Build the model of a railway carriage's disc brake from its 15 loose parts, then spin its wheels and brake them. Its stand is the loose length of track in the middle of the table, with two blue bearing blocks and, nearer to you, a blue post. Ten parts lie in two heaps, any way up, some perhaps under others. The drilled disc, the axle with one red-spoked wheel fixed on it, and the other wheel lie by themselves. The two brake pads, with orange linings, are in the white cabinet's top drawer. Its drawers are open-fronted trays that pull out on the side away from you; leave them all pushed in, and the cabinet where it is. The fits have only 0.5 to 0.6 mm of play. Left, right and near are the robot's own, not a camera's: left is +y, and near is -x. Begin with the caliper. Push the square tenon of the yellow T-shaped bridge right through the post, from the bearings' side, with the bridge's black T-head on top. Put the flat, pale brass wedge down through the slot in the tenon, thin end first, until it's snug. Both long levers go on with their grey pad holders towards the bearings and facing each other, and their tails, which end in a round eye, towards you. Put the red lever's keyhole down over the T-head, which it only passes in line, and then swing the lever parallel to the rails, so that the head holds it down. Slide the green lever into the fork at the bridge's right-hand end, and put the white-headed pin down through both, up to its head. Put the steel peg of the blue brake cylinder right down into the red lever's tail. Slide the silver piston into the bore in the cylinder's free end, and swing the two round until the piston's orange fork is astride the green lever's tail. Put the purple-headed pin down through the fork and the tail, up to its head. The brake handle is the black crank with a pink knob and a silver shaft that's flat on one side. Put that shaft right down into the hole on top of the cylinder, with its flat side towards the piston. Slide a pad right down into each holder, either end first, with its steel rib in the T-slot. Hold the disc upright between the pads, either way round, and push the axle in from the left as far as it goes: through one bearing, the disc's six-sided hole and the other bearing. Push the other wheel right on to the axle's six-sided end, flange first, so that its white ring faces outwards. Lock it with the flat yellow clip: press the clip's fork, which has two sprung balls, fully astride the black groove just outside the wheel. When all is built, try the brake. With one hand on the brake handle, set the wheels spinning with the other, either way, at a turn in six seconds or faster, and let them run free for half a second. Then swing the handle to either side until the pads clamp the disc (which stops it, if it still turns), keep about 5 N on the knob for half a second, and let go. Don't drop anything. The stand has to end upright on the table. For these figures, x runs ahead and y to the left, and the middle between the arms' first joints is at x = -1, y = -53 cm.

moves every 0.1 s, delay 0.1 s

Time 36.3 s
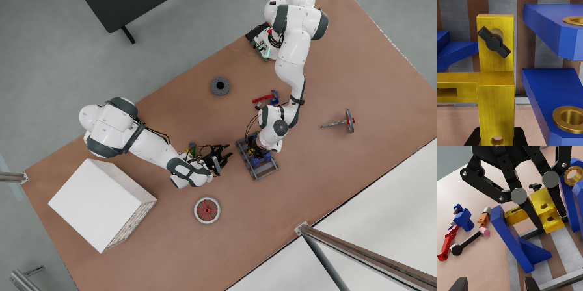C580 R514834302575538554535547419047e407709298 L541839298475596484546497411025e578720411

L496500508
L496500507
L496500509
L495501509
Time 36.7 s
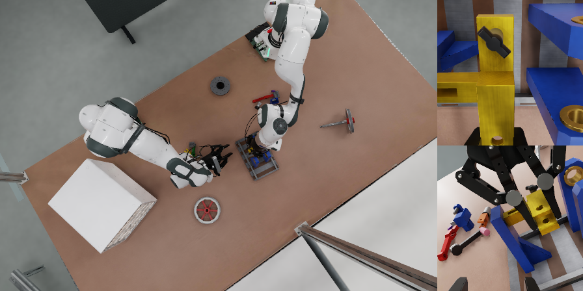C580 R514834302575538554535547419047e407709298 L540839299475595484545497411025e578719412

L496501508
L496501508
L495501509
L496501508
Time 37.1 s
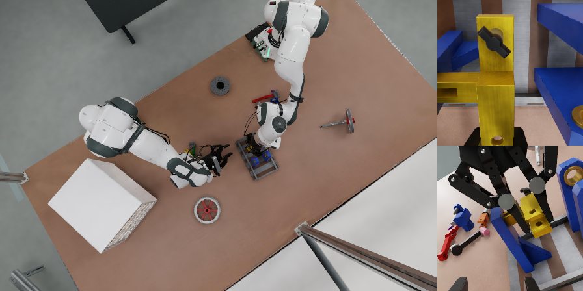C580 R514834302575538554535547419047e407709298 L539839302475595484545497411025e577718413

L495501509
L495501510
L495501509
L495501509
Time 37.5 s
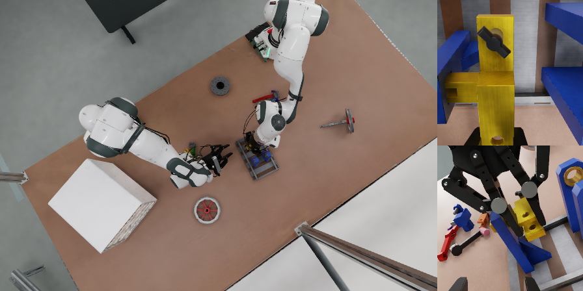C580 R514834302575538554535547419047e407709298 L538839304475595484545497411025e577717414

L495501509
L496501508
L495501509
L495501510
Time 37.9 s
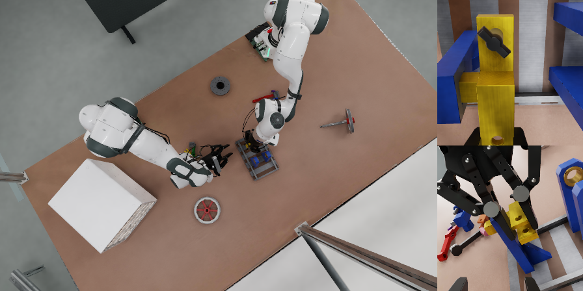C580 R514834302575538554535547419047e407709298 L537839306475595484544497410025e577716415

L495501509
L495501509
L495501510
L496501508
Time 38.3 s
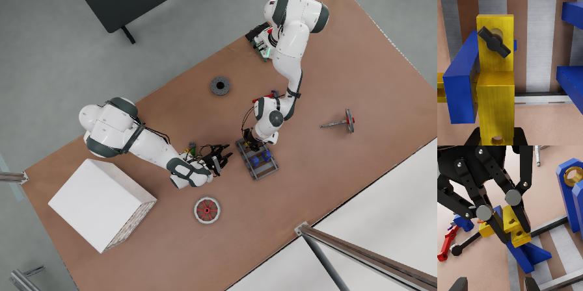C580 R514834302575538554535547419047e407709298 L536839308475595484544497410025e577716416

L497501506
L497501506
L497502505
L498502504
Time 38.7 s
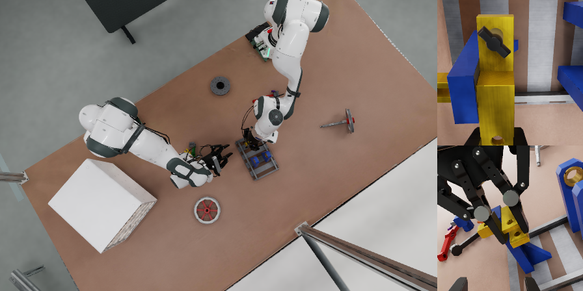C580 R514834302575538554535547419047e407709298 L536839308475595483545496411025e577715416

L498502502
L499502501
hold
L499502501
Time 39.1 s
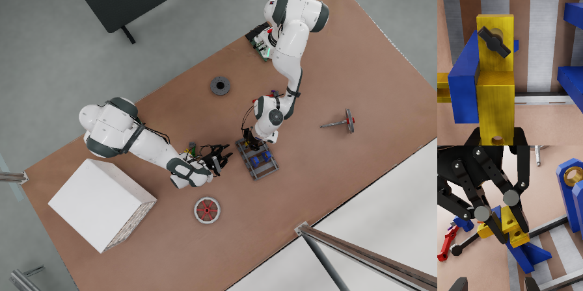C580 R514834302575538554535547419047e407709298 L536839308475595483546496411025e576715417

L499502501
L499502501
L499502501
L499502501
L499502501
L499502501
R498494501500500501508 L499501501501499499528
R497487501499500502508 L499501500501500500528
R493469502498500505507 L499501500500500500528
R489451503497500507500 L501500499500500500518
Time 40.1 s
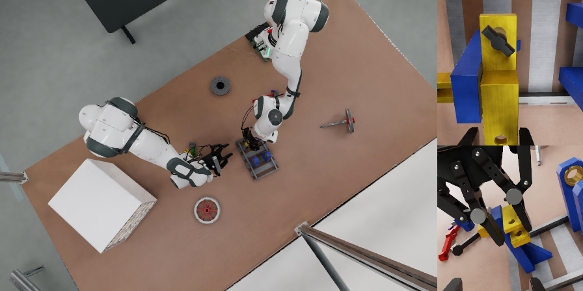C580 R514833302574539555535548419055e404707300 L535839308475595483546497411047e576715417

R483435504494500511500 L504497498499500500505
R475425507492500515500 L505494497
R464434511488501522500 L507487499
R456446515486501526500 L508480501
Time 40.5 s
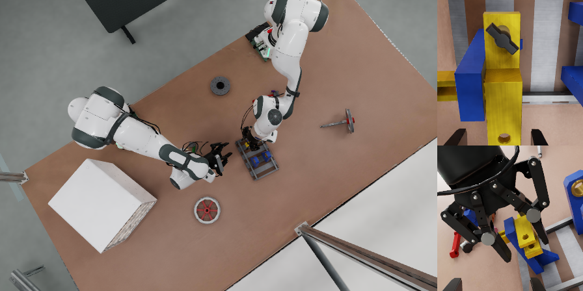C580 R509814302563557553527548416055e390700310 L535838308475595483546496411052e576714418

R449467517484501532500 L510474503
R447484517483501535500 L511470504
R459495512487502526500 L510478503
R460501510486502528500 L509483503
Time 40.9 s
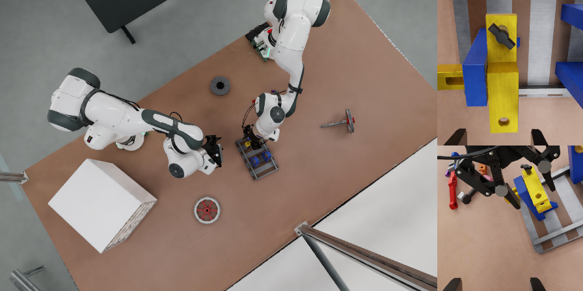C580 R498807306542580543514541410055e377696320 L537830309475595483546496411052e577712421

R455504509485501532500 L509487502
R449503510483501538500 L507492501
R449497511482502540500 L506496499
R452498511482502539500 L505498499
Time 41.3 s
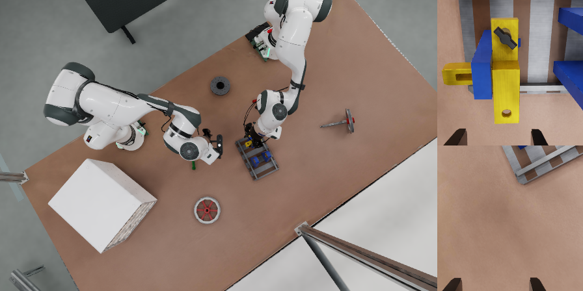C580 R482809309503597522500522403055e375696324 L538827310475595483546496411052e578710424

R455502510483502538500 L505500498
R463520508486501533500 L505500498
R471538507490501528500 L505500497
R480561506494500522500 L504499497
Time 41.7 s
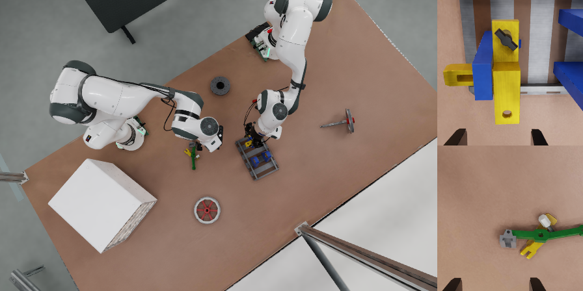C580 R470812311475597505494503400055e380697323 L538827310475595483546496411052e578710424

R484575506497500518500 L502499498
R488577506499500515500
R492574507499500511500
R494558508500500508500 L498499499
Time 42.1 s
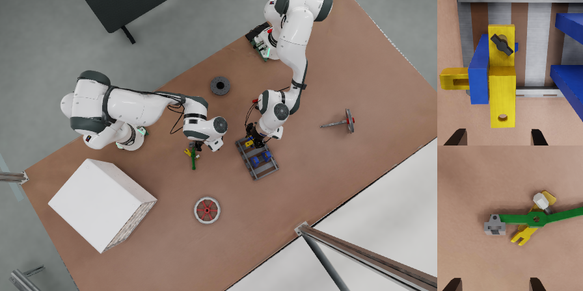C580 R465833310460592500493497400055e393700315 L539827310475595483546496412052e578710424

R496543509500500506500
R499523507500499504500
R501510505
R502503504
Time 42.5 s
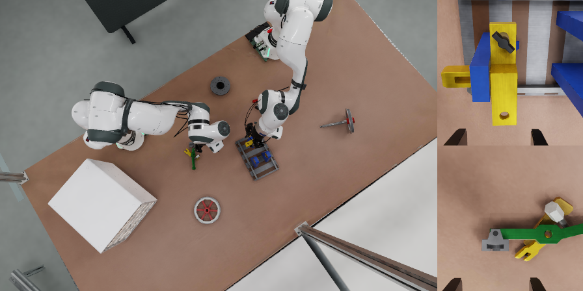C580 R463843312455589500493496400055e402704309 L539827310475595483546496411052e578710424

R501501503
R500501503
R499502503
R498502503
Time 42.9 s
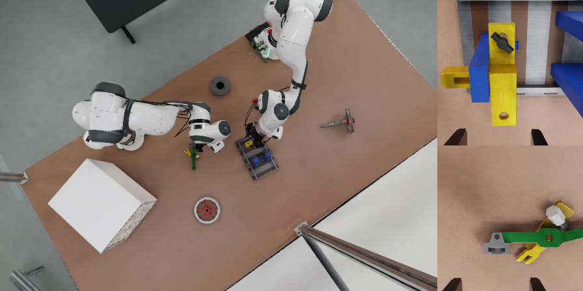C580 R464843312456590500494496400055e403704309 L539827310475595483546496411052e578710424

R498502501
R498502500
R498501499
hold
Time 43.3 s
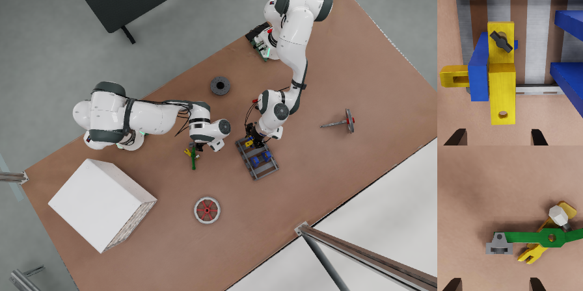C580 R464843312455589499494496400055e403704309 L539827310475595482546496411052e578710424

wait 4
R499503501
R496508501
R491519501
R486529501499500501500
